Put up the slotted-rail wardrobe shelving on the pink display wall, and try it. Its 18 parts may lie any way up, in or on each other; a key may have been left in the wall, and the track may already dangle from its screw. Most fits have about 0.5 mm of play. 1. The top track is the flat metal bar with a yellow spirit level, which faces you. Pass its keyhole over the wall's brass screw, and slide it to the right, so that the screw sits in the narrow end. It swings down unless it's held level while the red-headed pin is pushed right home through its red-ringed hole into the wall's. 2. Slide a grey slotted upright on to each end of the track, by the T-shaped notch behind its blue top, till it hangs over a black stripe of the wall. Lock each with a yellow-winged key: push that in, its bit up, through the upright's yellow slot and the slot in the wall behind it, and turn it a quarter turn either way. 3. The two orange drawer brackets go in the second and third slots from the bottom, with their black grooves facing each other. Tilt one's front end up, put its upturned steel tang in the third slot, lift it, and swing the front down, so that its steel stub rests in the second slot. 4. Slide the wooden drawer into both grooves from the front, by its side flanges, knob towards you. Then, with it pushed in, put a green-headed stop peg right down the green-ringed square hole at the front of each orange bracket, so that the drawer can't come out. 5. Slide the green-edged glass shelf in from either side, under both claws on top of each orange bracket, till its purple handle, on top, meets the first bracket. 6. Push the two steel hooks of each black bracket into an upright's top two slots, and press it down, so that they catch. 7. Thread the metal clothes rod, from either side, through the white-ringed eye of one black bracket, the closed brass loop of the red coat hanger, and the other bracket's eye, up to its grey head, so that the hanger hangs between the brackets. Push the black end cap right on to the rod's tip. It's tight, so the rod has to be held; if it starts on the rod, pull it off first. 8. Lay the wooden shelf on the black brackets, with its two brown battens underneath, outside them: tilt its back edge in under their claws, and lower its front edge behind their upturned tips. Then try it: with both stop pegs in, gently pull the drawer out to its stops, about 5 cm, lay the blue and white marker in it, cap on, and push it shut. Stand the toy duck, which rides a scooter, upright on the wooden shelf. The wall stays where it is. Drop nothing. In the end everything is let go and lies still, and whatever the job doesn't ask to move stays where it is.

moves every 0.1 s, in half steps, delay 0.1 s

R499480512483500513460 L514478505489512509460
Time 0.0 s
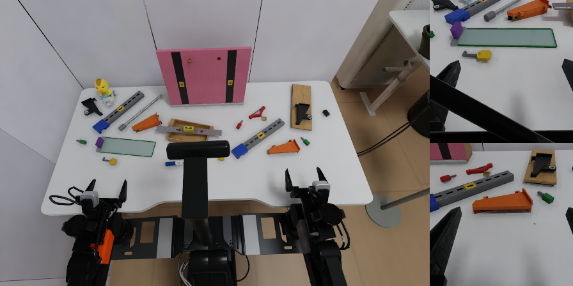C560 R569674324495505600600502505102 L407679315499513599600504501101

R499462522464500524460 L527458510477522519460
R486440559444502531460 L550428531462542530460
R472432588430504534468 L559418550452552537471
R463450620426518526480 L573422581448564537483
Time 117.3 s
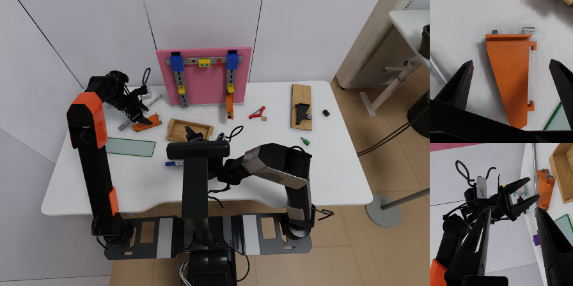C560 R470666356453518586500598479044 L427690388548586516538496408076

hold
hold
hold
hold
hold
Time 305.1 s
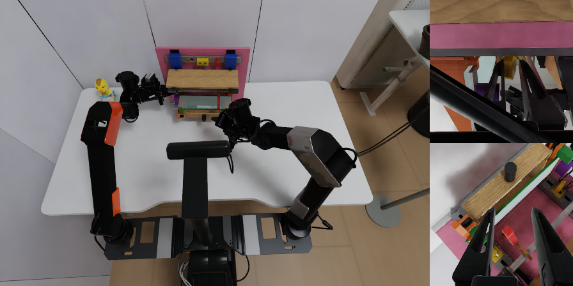C560 R495670370442555560430429497036 L460666406596505527506400499013

hold
hold
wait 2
L500500500500500500505
L500500500500500500505
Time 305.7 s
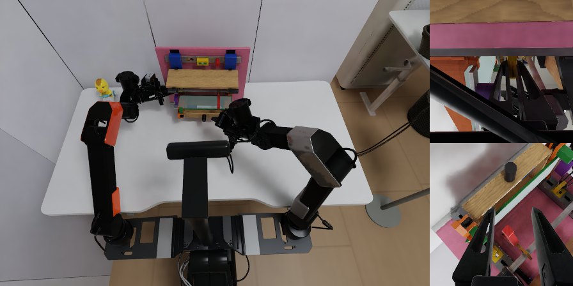C560 R495670370442555560430429497036 L460666406596505527506400499008

hold
hold
hold
hold
L500500500500500500512
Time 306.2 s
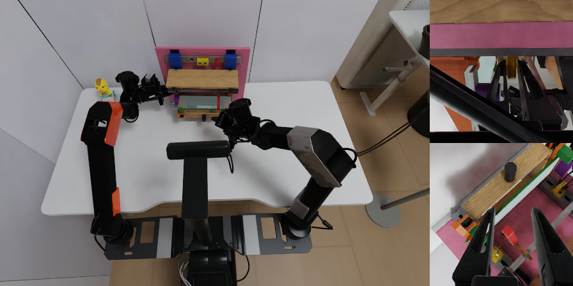C560 R495670370442555560430429497036 L460666406596505527506400499012

L500500500500500500512
L500500500500500500507
hold
hold
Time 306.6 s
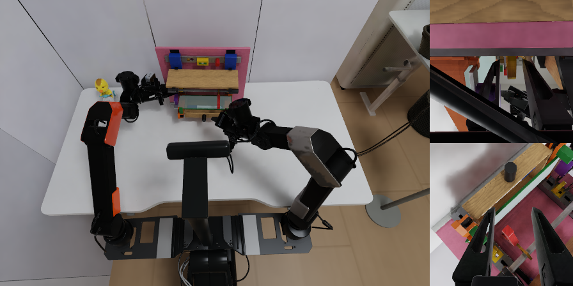C560 R495670370442555560430429497036 L460666406596505527506400499023

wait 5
L488498497
L476496495
L468496492
L464492494
L452492491502498502540
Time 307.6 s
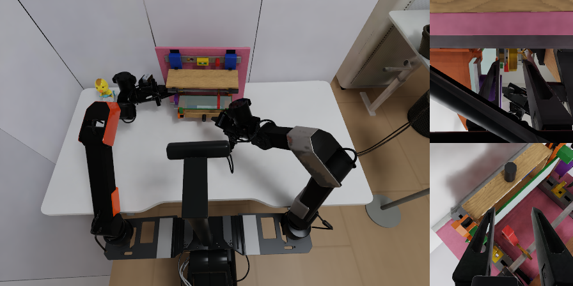C560 R495670370442555560430429497036 L457666405596506527506400500023

L438494490502496502540
L432496496503486512536
L434498500507476524517
L428496500507462545507
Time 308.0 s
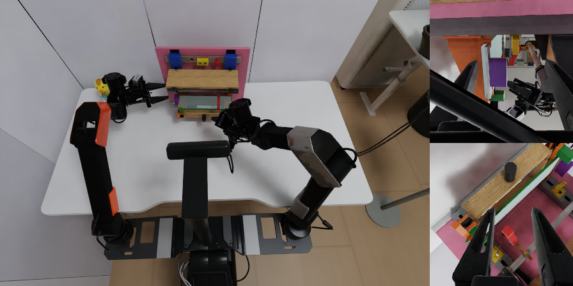C560 R495670370442555560430429497036 L445669404593514534515401499072

L420490499512454559500
L410484496514448565500
L408480498518446569500
L408486494518446569500
